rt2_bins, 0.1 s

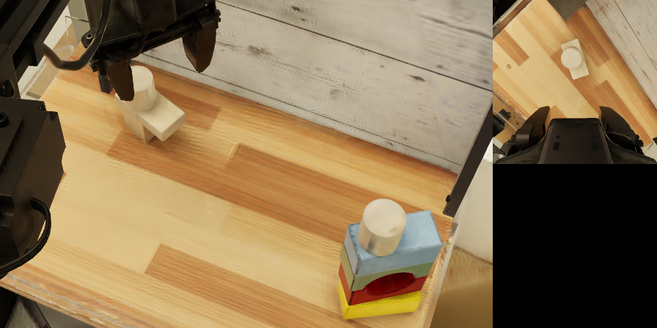R 318 75 143, -3 -2 -100, 78 -62 -1, 50. Camera 7 -129 604, 48 21 -85, 40 -92 0

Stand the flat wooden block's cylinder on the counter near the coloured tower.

0 133 136 121 129 127 131 23
